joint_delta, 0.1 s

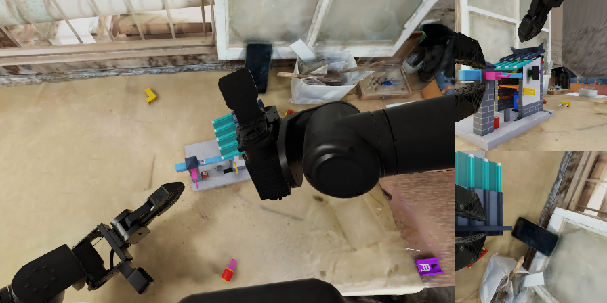R joints -135 -32 121 -132 -151 4 -75, 466 -75 228, 74 -12 -67, 17 -92 34, 19. L joints -41 91 -92 -137 -40 10 35, 344 121 120, 64 -77 -1, 0 1 -100, 22. Camera 164 16 718, 40 -3 -91, -7 -100 0

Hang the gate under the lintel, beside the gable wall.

R500500500500500500500499 L503510498498498494507501
